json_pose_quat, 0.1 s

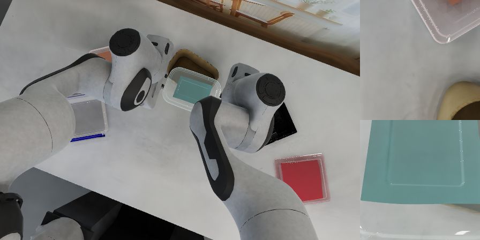R 610 -73 119, -2 23 -97, 100 9 0, 22. L 599 119 114, 2 -23 -97, 100 10 0, 24. Camera 438 -14 973, 8 4 -100, 40 -92 0
{"right": {"position": [0.610, -0.073, 0.119], "rotation": [0.087, -0.672, -0.732, -0.077], "gripper": 0.022}, "left": {"position": [0.599, 0.119, 0.114], "rotation": [0.086, 0.667, 0.736, -0.077], "gripper": 0.024}}

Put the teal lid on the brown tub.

{"right": {"position": [0.638, -0.049, 0.114], "rotation": [0.084, -0.721, -0.683, -0.088], "gripper": 0.023}, "left": {"position": [0.646, 0.120, 0.113], "rotation": [0.082, 0.721, 0.682, -0.089]}}
